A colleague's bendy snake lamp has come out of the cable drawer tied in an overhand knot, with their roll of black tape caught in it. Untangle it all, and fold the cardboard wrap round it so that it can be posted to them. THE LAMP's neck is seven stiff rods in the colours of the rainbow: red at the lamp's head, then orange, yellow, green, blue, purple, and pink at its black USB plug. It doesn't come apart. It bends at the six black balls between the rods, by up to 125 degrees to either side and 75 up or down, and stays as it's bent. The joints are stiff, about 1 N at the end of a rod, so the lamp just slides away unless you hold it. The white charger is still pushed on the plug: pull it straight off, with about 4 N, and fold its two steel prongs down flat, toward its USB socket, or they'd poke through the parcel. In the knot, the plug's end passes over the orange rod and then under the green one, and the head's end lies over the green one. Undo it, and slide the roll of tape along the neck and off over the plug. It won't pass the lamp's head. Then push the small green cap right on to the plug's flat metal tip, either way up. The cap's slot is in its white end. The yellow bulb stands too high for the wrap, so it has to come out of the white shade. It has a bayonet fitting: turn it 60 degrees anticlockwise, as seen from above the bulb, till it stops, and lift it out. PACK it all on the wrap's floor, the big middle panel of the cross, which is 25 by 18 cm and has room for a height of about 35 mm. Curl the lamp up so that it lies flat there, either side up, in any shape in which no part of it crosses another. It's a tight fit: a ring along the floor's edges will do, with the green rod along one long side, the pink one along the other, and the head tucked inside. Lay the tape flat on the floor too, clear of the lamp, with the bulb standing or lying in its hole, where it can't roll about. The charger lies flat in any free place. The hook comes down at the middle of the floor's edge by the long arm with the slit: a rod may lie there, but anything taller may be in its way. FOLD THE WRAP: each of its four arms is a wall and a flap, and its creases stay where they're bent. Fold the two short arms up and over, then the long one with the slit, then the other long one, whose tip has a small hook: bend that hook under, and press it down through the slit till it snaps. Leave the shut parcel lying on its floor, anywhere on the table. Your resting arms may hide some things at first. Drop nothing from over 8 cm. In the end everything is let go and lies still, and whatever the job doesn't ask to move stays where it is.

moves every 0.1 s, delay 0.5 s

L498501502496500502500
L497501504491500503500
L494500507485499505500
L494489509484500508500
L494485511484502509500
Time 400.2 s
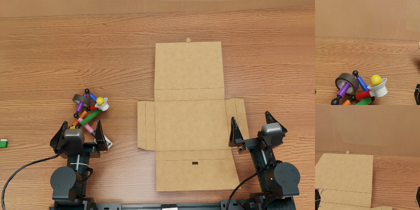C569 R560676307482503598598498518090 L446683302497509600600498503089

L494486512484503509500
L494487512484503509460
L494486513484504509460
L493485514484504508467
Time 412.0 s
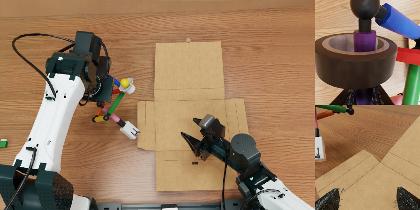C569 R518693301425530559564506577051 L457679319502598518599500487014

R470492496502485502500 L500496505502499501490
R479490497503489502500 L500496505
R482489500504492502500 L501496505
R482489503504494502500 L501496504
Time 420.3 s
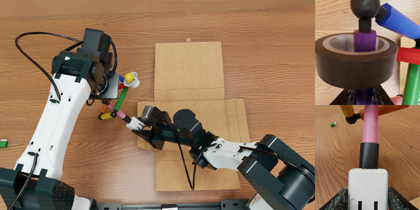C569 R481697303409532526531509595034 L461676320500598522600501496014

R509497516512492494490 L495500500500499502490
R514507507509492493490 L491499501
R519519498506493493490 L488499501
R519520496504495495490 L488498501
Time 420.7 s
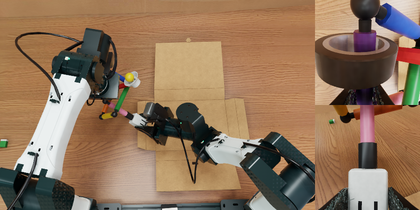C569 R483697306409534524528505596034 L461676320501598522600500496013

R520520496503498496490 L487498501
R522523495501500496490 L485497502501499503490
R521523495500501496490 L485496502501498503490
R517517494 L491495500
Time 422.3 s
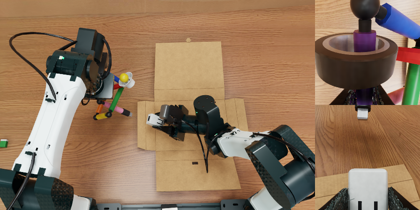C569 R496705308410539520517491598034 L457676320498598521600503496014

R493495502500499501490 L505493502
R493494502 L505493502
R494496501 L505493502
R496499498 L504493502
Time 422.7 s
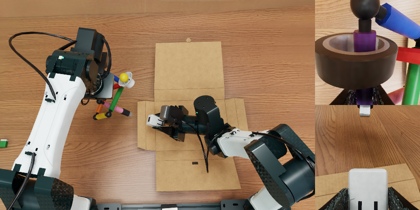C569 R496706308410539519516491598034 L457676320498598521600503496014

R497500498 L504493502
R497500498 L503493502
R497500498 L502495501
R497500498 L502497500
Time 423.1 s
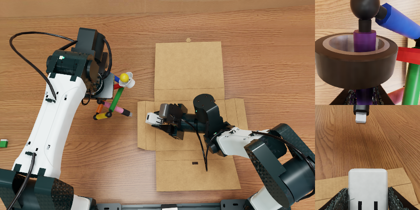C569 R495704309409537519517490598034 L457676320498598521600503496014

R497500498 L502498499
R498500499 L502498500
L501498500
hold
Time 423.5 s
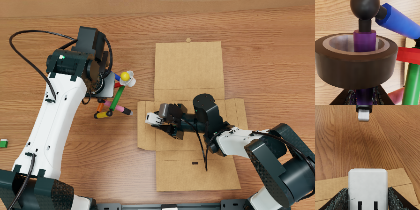C569 R495704309409537519517491598034 L458675320498597522600503496014

hold
hold
R504491503501500499490 L500513494498498500490
R509481507502501497490 L500527489497496502490
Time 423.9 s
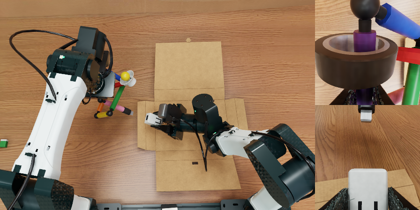C569 R494704309409537518516491598034 L458674320498597522600503496014

R511472510506502498490 L499534486496496503490
R514468511510500495490 L498535483497495504490
R520478509508499490490 L497531486500494505490
R523489506507497485490 L496523487501495504490
R523491506508495484490 L495515489501496503490
R522494506509494483490 L495507493501497502490
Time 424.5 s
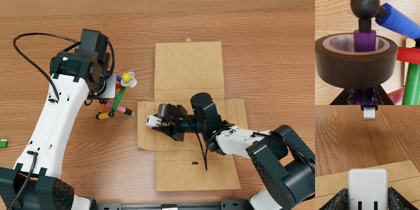C569 R495705308411543515516497599034 L459679319498598521600503497013

R522497506509493483490 L496502494501498502490
R522499506508493482490 L497502495
R523500506507493482490 L497502495
R523502507506493482490 L497502494
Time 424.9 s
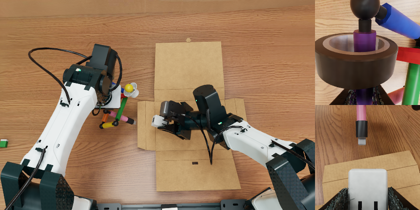C569 R501703306418556510512501599034 L459689316493598519600507501014

R523505506505493482490 L497502494
R522511506504494483490 L497502495
R521515505504495484490 L497502495
R516519505504496489490 L497502494
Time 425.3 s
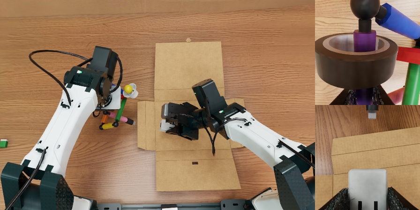C569 R508704303431572501505504600034 L459689316492598519600508502014

R511519504503497493490 L497502494
R508518503502498496490 L497502494
R507514501502499497490 L497502494
R507511499 L498499497502500501490
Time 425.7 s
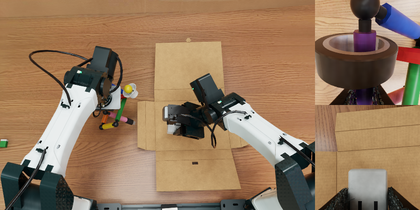C569 R514705302445583496499505600034 L459689316492598519600508503014

R508509497 L499496500
R508509496 L500494504503500500490
R508509496 L501493505503499499490
R508509496 L501491507504500499490
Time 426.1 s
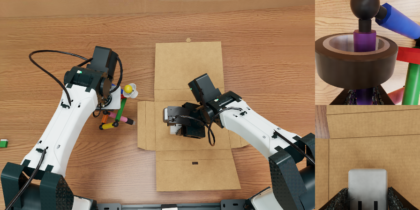C569 R515710304450587496497503600034 L459689316492598519600508503014

R508509496 L501489509505500499490
R508509496 L502489509504500499490
R506507497 L501489508504500499490
R504504499 L501490507504500499490
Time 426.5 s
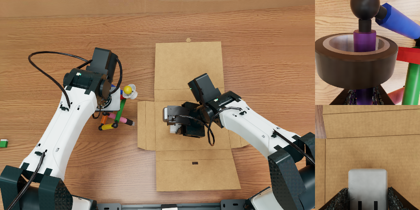C569 R515710304450587497497502600034 L458689315491598520600508503014

R503502500 L501492506503500499490
R502502500 L501492506503500499490
R502501500 L501492506503500499490
R502501500 L501492506503500499490
R502501500 L501492506503500499490
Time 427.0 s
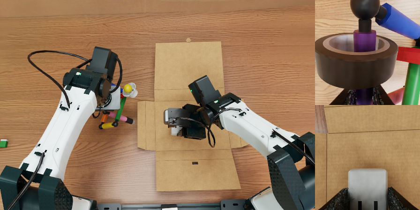C569 R517712303452588496496502600034 L459688316492597521600508503014

R502501500 L501493505
R502501500 L500495503
R502501500 L500497501
hold
hold
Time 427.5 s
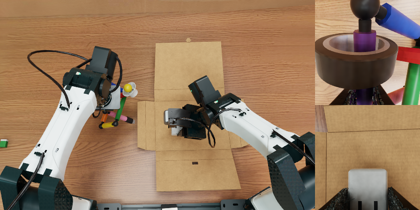C569 R517712303452588496496502600034 L459688317492597522600508503014

hold
hold
hold
hold
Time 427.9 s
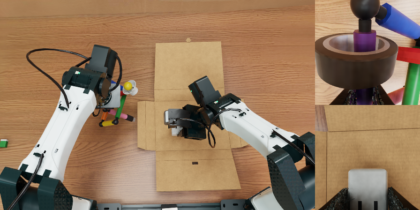C569 R517712303452588496496502600034 L459687317492597523600507503014

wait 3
R501507498499499502490
R501514495499499503490
R501513494498499502490
R498513493497498502490
R496512497498497503490
R496509497498497503490
R497509496498498503490
R496508497499498503490
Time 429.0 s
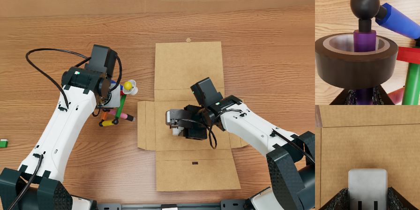C569 R518715303452588498496500600034 L459687318492597524600507503014

R497509497498498502490
R497507496498498502490
R497504497498498502490
R497504497
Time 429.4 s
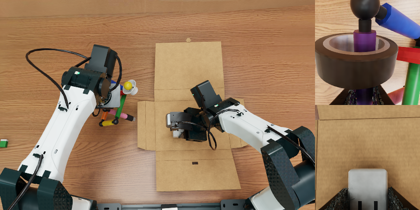C569 R518718303451587497495500600034 L459686318492597524600507503014

R498504496
R498504497
R497503499499499499490
R496501502
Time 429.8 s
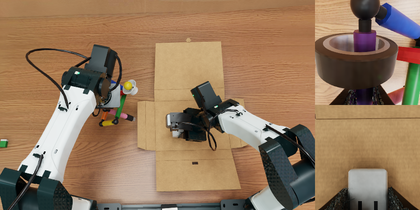C569 R518720304450587498494499600034 L459686318492597524600507503014

R496501502
R496501502
R496501502
R496501502
R497501503
R498501502
R499501501
hold
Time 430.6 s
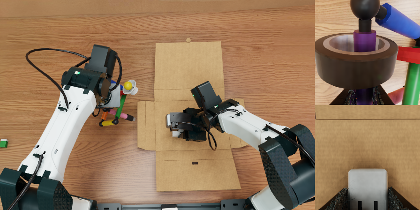C569 R518720304450586497493499600034 L459686318492597524600507503014

R499501501
R499501501
R499500501
R499500501501500499514
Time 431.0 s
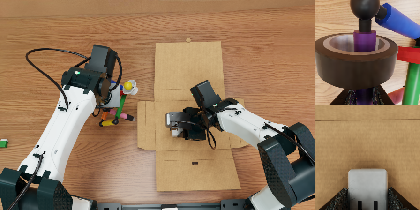C569 R517720304450586497493500600034 L459686318492597524600507503014

R499500502501500499513
R499501501501500499511
R498498501
R497497501
R496497501
R495490503503500502500
R494484505505500503500
R494475505505500503500
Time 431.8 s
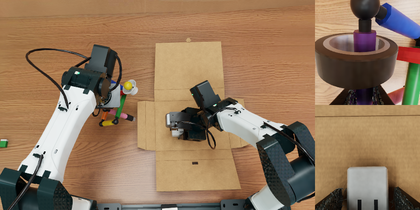C569 R518721304451587497494500600046 L459686318492597524600507503014

R495466504505500503500
R494456504505500503500
R494452506506499503500
R494458505504503502500
R495466504503506501500
R498478502500513499495
R499486500497519497495
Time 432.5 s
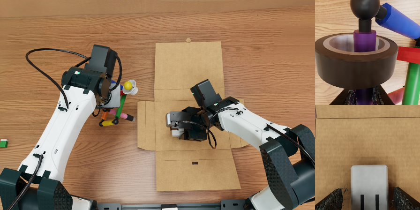C569 R518717304452588497494500600046 L459686318492597524600507503014

R500489500495523496494
R501490500494526495500
R503491500494528495494
R503490500494528495495
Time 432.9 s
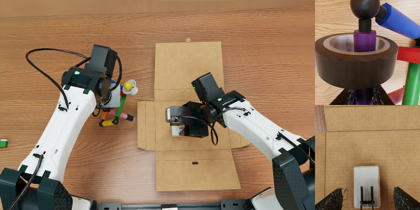C569 R518708304452588499496500600044 L459686318492597524600507503014

R503489500495529495494
R503488501495529495500
R502485503496529495494
R501483505497529495495
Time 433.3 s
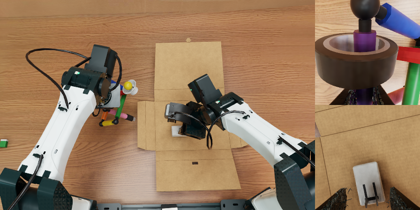C569 R518708304458591502517506598037 L459686318492597524600507503014

R500482505498528496494
R501484504498529495500
R501486504498529495494
R501487504498529495495
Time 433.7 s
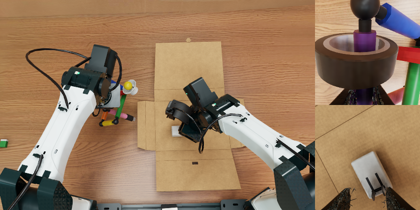C569 R519709303467594503542511590029 L459686318492597524600507503014

R502488504498529495494
R502490504497529495500
R502492504496529494494
R501492503496528494495
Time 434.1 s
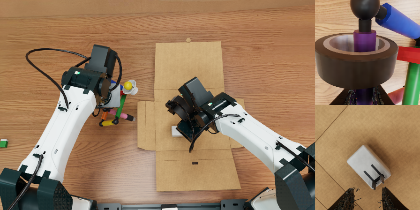C569 R519707303476597505565512575022 L459686318492597524600507503014

R501492503497528494495
R501492503498528494500
R501492503498528494500
R501492503498528494500
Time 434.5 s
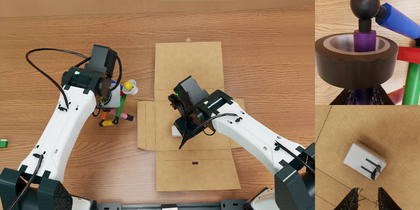C569 R520705303484599505583511555014 L459686318492597524600507503014

R498491505500523497500
R494491508503518499500
R494495507504511500500
R495500505503506500500
